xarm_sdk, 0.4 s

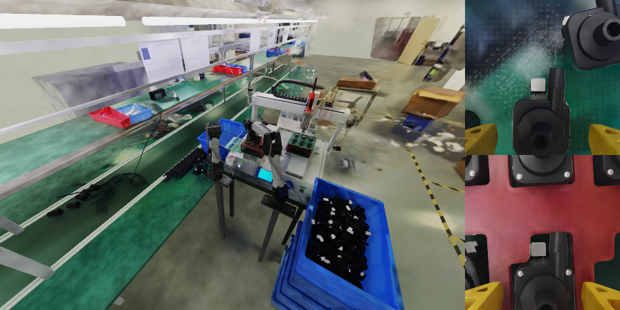R 351 106 299, 44 -4 -90, -2 -100 3, 50. L 185 413 86, 25 30 -92, 79 -62 1, 58. Camera -639 -262 1052, 66 38 -64, 50 -87 0
right.set_servo_cartesian([351.5, 105.7, 299.0, 177.9, -26.1, 0.0])
right.set_gripper_position(456)
left.set_servo_cartesian([184.9, 412.6, 85.7, 179.5, -23.2, 52.0])
left.set_gripper_position(528)

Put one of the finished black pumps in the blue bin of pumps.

right.set_servo_cartesian([347.8, 103.2, 294.2, 179.0, -26.8, 0.1])
right.set_gripper_position(445)
left.set_servo_cartesian([183.0, 412.7, 67.5, 179.8, -22.8, 52.4])
left.set_gripper_position(525)
